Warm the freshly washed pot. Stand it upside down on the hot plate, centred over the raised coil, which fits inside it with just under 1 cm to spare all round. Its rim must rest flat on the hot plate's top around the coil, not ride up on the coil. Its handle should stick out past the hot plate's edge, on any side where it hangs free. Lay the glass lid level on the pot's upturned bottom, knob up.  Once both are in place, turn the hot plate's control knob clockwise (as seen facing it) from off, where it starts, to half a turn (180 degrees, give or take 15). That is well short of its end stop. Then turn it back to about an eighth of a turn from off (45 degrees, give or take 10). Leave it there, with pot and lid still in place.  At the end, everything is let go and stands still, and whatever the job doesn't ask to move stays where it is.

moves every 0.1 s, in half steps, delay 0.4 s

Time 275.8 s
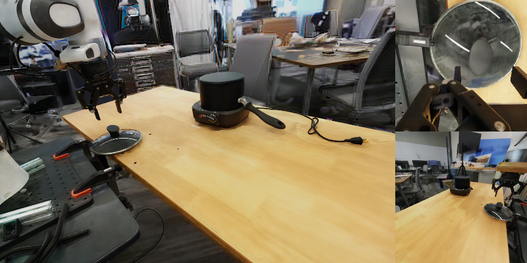C527 R426561404501600501576499564065e392405342

R503532512
R503520512
R503510510
R504504507
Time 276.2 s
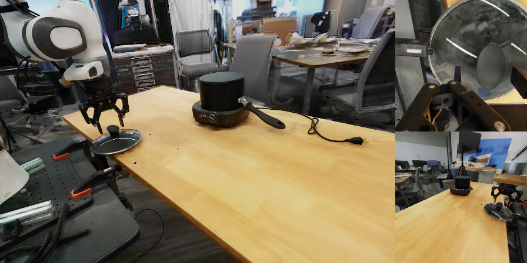C527 R425571403500600500579500561065e395408357

R503502505
R503500505500502500460
R502500506500502500460
R502500506500502500460
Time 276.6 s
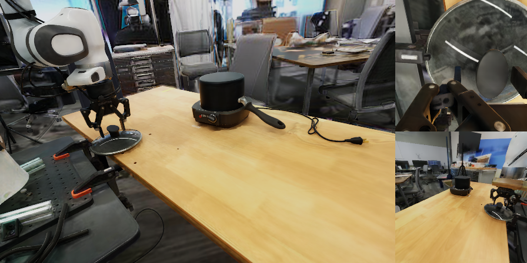C527 R425574403500600499579501561065e396409362

R501502504500502500460
R499502502500500500460
R498502501500500500462
R498502501500500500462
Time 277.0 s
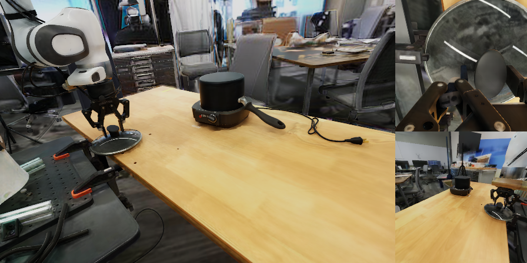C527 R426574404500600499579500561047e396409363

R498502501500500500462
hold
hold
R510498506
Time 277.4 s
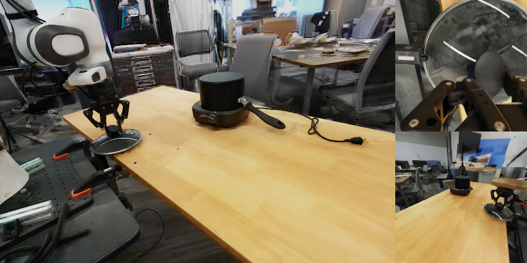C527 R426574404500600500580500560037e396409363

R521494509
R547492521
R572488528
R586472529498492501490
R589458524499484502490
R584428521499468502490
